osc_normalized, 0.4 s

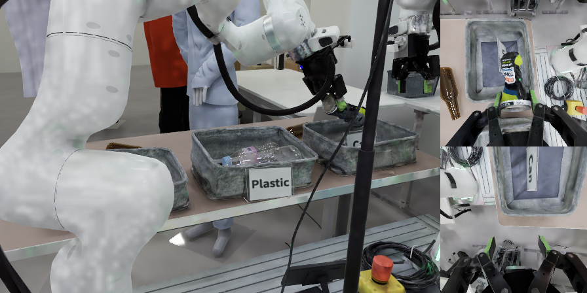R 336 -539 191, -19 1 -98, 98 0 -19, 84. L 338 -260 181, -11 -51 -85, -99 0 13, 56. Camera -504 401 438, 88 -34 -34, -36 -93 0

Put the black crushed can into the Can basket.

[0.000, -0.002, 0.001, 0.004, -0.006, -0.001, -1.00, -0.019, -0.253, -0.396, -0.112, 0.025, -0.079, 0.62]
